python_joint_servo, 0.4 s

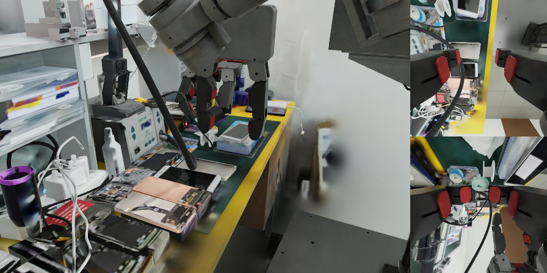R joints 7 88 109 61 35 45 58, 451 41 91, -6 68 -73, -100 -9 -1, 11. L joints -152 -97 158 -111 -70 122 -25, 290 155 132, -1 0 -100, -100 -8 1, 106. Camera -9 860 438, 43 -81 -39, -88 -47 0
right.servo_j([0.124, 1.530, 1.906, 1.064, 0.604, 0.792, 1.015])
right.gripper.move(0.011)
left.servo_j([-2.652, -1.697, 2.758, -1.944, -1.221, 2.125, -0.432])
left.gripper.move(0.106)

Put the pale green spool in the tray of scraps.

right.servo_j([0.096, 1.539, 1.926, 1.084, 0.659, 0.690, 1.024])
right.gripper.move(0.001)
left.servo_j([-2.652, -1.702, 2.761, -1.949, -1.222, 2.125, -0.441])
